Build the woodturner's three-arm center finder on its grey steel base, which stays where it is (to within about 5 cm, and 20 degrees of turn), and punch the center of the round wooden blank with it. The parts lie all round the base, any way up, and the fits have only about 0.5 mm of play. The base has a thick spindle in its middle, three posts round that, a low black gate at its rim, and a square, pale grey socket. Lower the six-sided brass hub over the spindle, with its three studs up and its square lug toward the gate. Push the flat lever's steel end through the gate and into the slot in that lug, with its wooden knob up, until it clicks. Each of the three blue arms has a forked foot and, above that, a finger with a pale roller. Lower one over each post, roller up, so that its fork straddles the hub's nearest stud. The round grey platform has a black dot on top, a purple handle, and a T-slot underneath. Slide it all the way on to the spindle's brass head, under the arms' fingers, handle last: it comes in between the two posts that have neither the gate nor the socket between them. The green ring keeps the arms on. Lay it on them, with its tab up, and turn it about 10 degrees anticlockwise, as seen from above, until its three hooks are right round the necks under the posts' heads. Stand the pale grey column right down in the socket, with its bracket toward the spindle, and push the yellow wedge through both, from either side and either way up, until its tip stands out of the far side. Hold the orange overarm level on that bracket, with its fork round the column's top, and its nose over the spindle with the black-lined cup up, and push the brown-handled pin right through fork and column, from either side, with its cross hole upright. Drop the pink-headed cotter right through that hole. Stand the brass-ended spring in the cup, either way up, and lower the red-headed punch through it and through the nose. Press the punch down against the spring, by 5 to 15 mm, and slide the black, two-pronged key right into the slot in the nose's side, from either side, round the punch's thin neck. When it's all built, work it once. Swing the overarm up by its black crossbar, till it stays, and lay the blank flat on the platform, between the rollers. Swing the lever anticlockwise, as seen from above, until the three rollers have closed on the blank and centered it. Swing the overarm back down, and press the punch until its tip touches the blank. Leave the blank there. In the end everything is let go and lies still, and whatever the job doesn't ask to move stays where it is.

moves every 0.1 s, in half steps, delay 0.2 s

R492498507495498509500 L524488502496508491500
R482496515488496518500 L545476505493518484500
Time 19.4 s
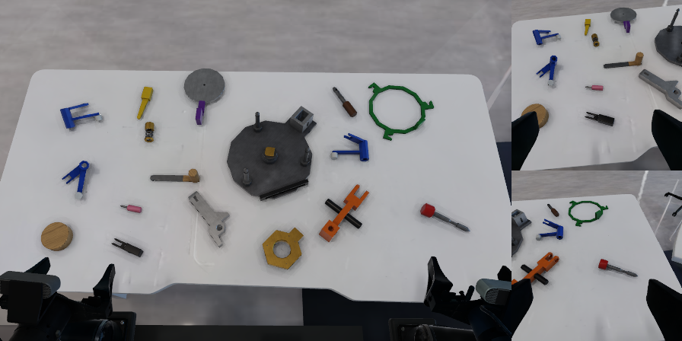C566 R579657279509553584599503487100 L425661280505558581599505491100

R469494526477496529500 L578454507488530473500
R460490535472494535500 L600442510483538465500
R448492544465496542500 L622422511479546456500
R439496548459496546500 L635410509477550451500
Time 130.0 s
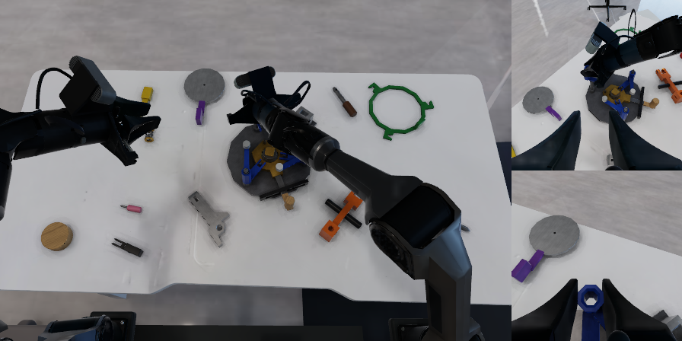C566 R494682374472563573594501535020 L456634335565557550560500420025

R510582487487502490490
R508590486485502490490
R509592484485502490490
R500500500500500500490
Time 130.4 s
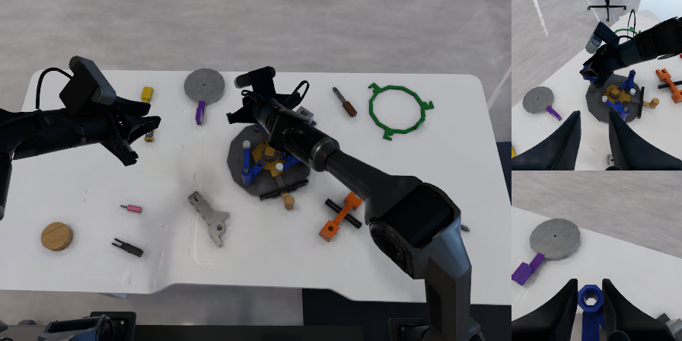C566 R494681375472561574594502535020 L456634335565557550560500420025

hold
R501514498
R501514498
R501508494
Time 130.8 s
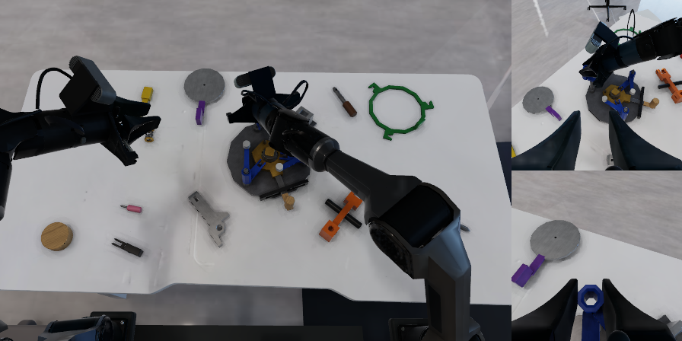C566 R494681375471561574594502535020 L456634335565557550560500420025

R503500490493500496490
R505500487490500494490
R508500486488502493490
R510498485486504492490
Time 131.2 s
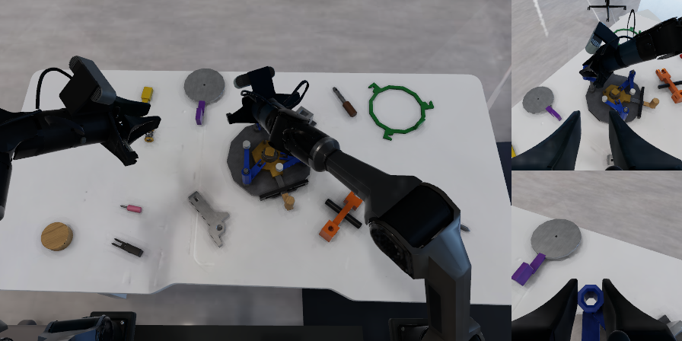C566 R494682374471563572593502536020 L456634335565557550560500420025

R510496485487502490490
R508504486490502492490
R504512489494502494490
R502512492
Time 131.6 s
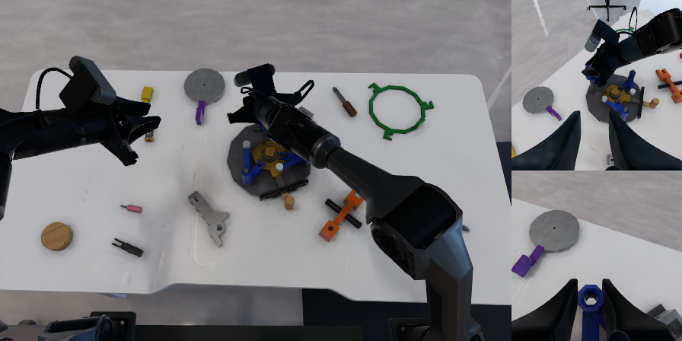C566 R495681373474568569594500535020 L456634335565557550560500420025

R503514495
R505518496
R503518495
R503518495
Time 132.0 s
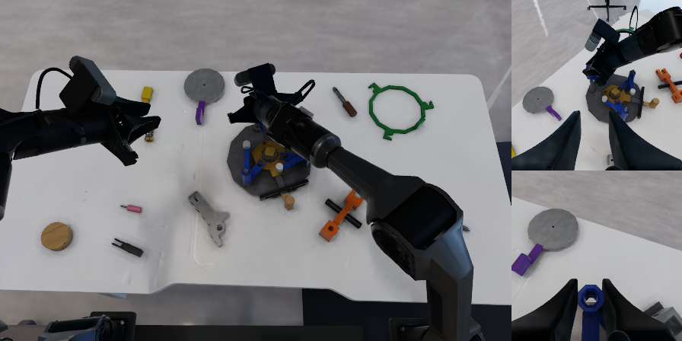C566 R495681373475568569594501534020 L456634335565557550560500420025

R502518492
R502518492495500497490
R502518492495500497490
R499516493
R499516493
R500512496
R502512497
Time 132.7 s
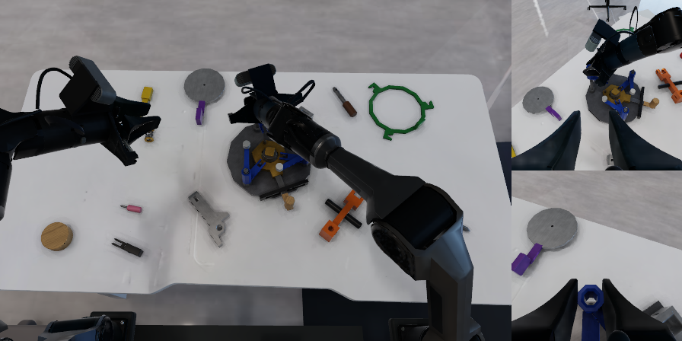C566 R496681373475568569594501534020 L456634335565557550560500420025

R502510497
R501506498
hold
hold
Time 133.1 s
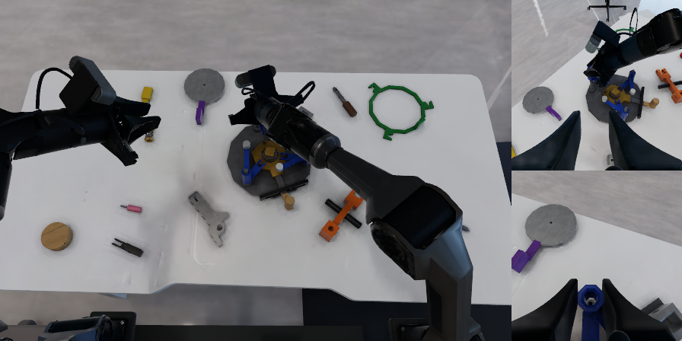C566 R496682372476569568594500533020 L456634335565557550560500420025

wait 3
R497502501503498499490
R496504500
R496510500
R495514502
R496514503
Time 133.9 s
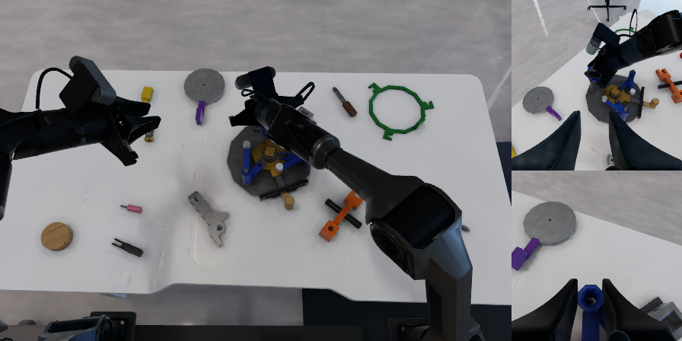C566 R496683372476569568594499534020 L456634335565557550560500420025

R499518502
R499518502
R499516502
R501518503
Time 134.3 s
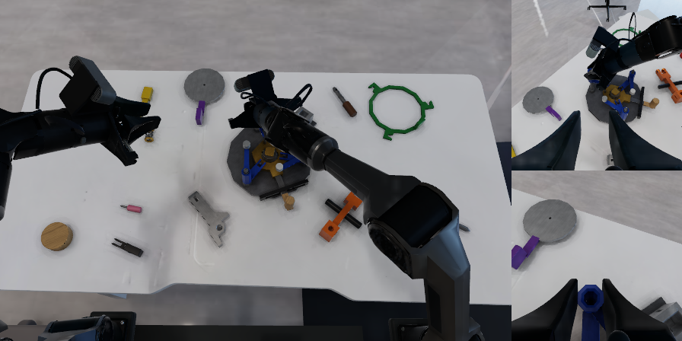C566 R496685372476569568594499534020 L456634335565557550560500420025

R501518503
R501518503
R499518502
R499520502
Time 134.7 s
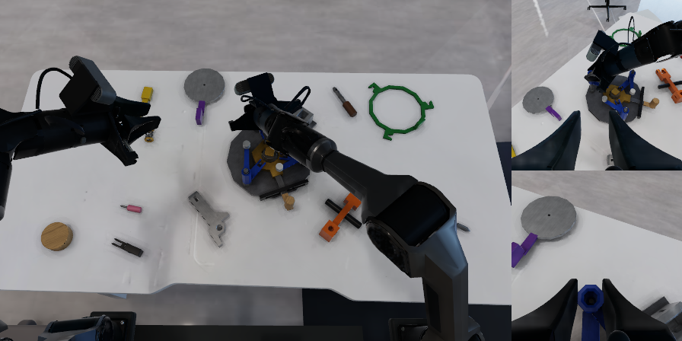C566 R496688372476569569594499534020 L456634335565557550560500420025

R499518502
R499522502
R500500500500500500490
hold
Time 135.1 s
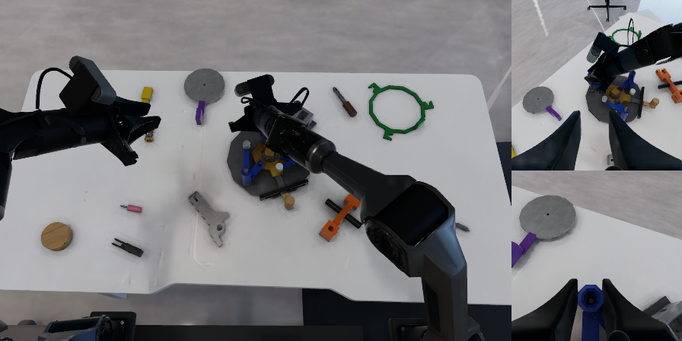C566 R496688372476568569594499534020 L456634335565557550560500420025

hold
hold
R503504504
R501504507499498502490
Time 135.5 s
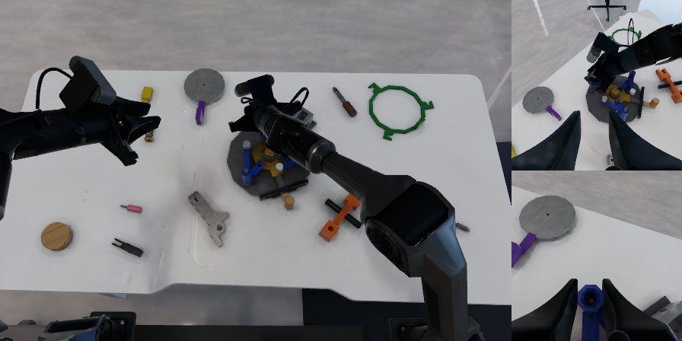C566 R496688372476568569594499534020 L456634335565557550560500420025

R499510506
R500516504
R500518504
R500516504
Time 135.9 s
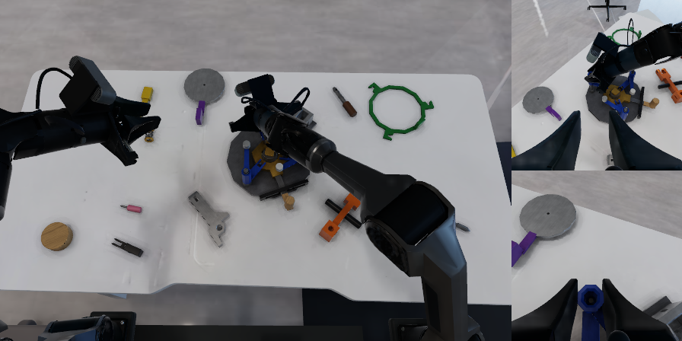C566 R496690372476569568594499534020 L456634335565557550560500420025

R500516504
R500518504
R500500500500500500490
hold
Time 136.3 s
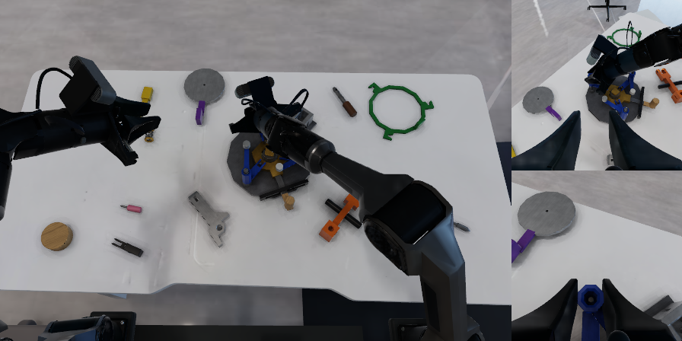C566 R496690372476569569594499534020 L456634335565557550560500420025

hold
hold
hold
hold
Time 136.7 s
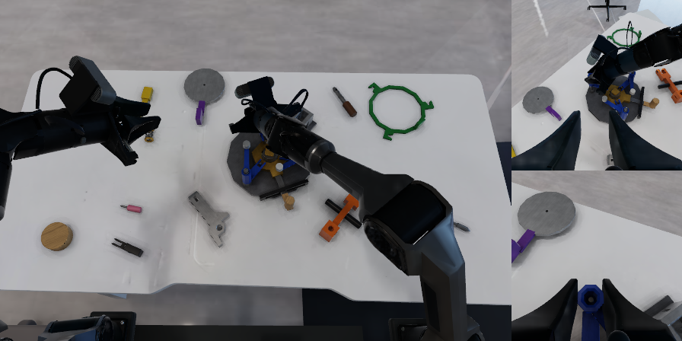C566 R496690372476569569594499534020 L456634335565557550560500420025

R498502503503500504490
R498508503
R499514502
R500500500500500500490
hold
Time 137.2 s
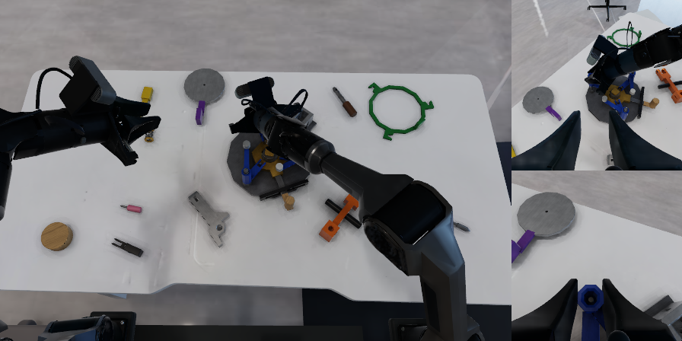C566 R496690372476568569594499533020 L456634335565557550560500420025

hold
hold
hold
hold
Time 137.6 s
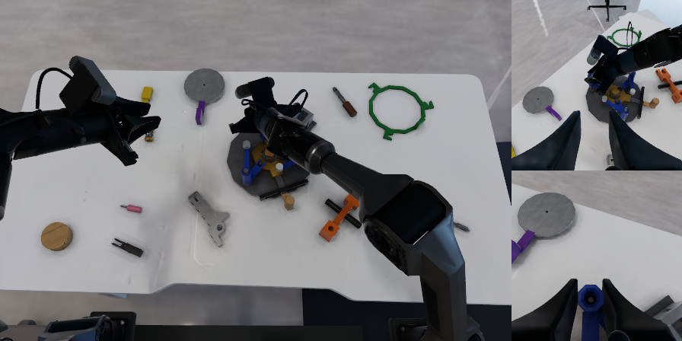C566 R496690372476568569594499534020 L456634335565557550560500420025

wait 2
R499500502
R499500502502498501490
R499506502
R499510502
R499512502
